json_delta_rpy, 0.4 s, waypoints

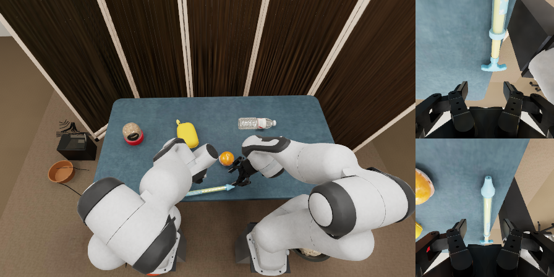R 252 -92 122, -12 60 -79, -98 -17 3, 58. L 214 213 126, -12 61 -78, -99 -16 2, 58. Camera -168 28 1142, 53 0 -85, 1 -100 0

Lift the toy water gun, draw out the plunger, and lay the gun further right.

{"right": {"position": {"x": -19.0, "y": 45.0, "z": -50.2}, "rotation": {"roll": 1.1, "pitch": -0.2, "yaw": 0.0}}, "left": {"position": {"x": -26.1, "y": 4.3, "z": -52.4}, "rotation": {"roll": 1.2, "pitch": 0.3, "yaw": 0.7}}}
